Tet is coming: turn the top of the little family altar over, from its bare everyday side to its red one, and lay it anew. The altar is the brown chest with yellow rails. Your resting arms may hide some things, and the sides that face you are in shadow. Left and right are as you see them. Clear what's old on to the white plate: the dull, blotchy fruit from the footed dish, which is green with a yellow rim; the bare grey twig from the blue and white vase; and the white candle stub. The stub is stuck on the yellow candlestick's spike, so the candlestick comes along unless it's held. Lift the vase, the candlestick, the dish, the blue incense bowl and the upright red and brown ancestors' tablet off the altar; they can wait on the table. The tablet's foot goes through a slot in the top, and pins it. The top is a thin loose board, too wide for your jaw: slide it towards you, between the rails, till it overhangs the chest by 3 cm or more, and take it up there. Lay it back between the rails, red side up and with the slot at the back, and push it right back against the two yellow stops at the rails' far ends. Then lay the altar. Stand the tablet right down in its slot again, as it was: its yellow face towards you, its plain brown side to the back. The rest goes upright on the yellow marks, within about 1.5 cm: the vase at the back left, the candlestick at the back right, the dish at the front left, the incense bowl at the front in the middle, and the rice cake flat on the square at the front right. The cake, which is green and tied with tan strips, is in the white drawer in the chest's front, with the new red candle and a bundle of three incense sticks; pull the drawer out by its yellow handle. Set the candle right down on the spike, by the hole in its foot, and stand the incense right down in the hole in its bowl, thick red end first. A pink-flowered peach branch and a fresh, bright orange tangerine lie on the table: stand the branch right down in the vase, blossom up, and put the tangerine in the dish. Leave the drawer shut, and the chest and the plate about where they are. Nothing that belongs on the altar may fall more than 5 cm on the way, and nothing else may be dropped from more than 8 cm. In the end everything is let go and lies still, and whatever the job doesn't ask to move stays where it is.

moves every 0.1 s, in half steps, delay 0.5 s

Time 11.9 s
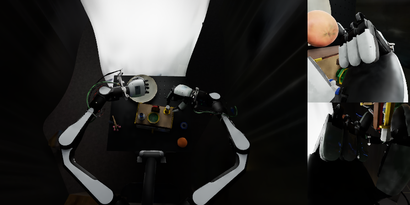C569 R527767345426534442562501421035 L478766376510597521599488504049

L519552488491510505490
L519536488496508500490
L516522496
L511510499
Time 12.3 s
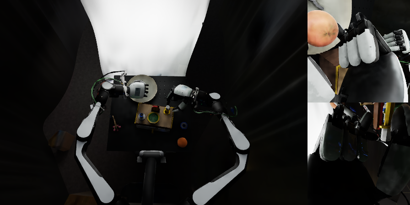C569 R527767345426534442562501421035 L477780378503599512600498492049

L507502501
L505498502
L503498501
hold
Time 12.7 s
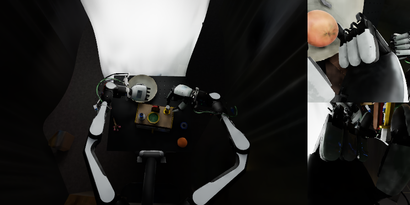C569 R527767345426534442562501421035 L479790377500600507599501485049

hold
R496516493487500509500 L501498502500500500529
R493534486476502519500 L500498500500500500529
R476518474477500525500 L502496499500502500525
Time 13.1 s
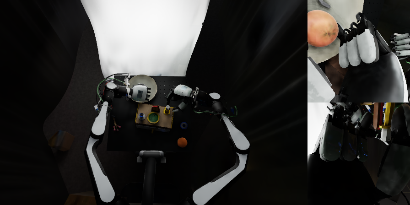C569 R527767345426534442562501421035 L480791377501600507599500485049

R456492462479498529500 L502492499502502499515
R458486470488498520500 L507464501503502496510
R471500483495500507500 L509440500502504495507
R488506495500500500488 L506440486502502495500
R496502497500500500488 L502458472500498496500
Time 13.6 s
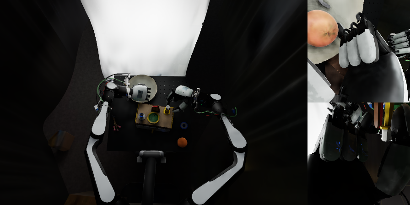C569 R527769345422523442560499420035 L480791377501600507599500485060

R499500498500500500470 L505466462501494493496
R499500498498500501475 L506466463503488492500
R499500498498500501487 L510458463504482489500
R499500498500500500491 L513456460504480489500
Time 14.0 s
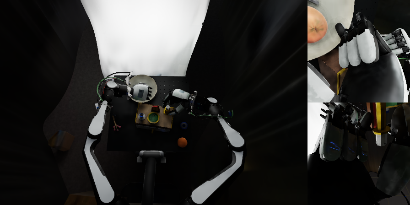C569 R521768340421511440560500420033 L483784376503600508598498483068

R499500498500500500491 L520448456503478487500
R499500498500500500491 L524444454501474488500
L526442453500470487494
L527440455498468487494
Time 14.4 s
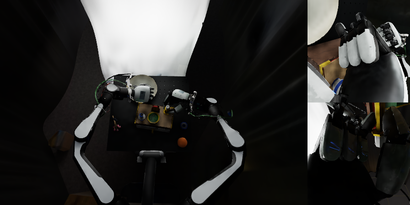C569 R521768340420511440560500420012 L486779371508599508599494486068

L527442455497468490493
L529440456496468488495
L533440454495470489494
L535440453494470492495
